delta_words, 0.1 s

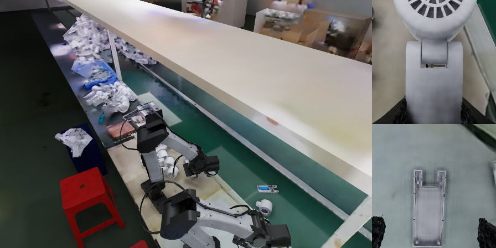R 250 857 350, 16 94 30, 88 0 -47, 82. L 32 881 742, -12 77 62, 95 -9 30, 41. Camera 931, 0 61 79, 100 0 0

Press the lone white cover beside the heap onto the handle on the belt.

R right 1 down 3 away 4 tipaway 0 close 1 L tipaway 0 close 41
